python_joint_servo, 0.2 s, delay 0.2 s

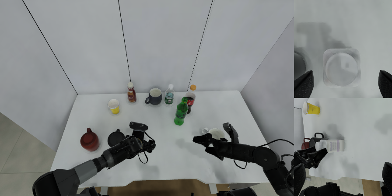R joints 10 45 -41 42 58 16, 178 -158 224, 45 64 -62, -13 -64 -76, 100. L joints -52 77 -53 23 50 -50, 234 107 123, 42 -11 -90, -24 -97 0, 83. Camera -63 68 844, 63 0 -78, -2 -100 -2
right.servo_j([0.173, 0.790, -0.719, 0.728, 1.014, 0.273])
right.gripper.move(0.100)
left.servo_j([-0.916, 1.347, -0.918, 0.393, 0.874, -0.867])
left.gripper.move(0.083)

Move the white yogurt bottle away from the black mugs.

left.servo_j([-0.878, 1.419, -0.867, 0.422, 0.765, -0.893])
left.gripper.move(0.082)
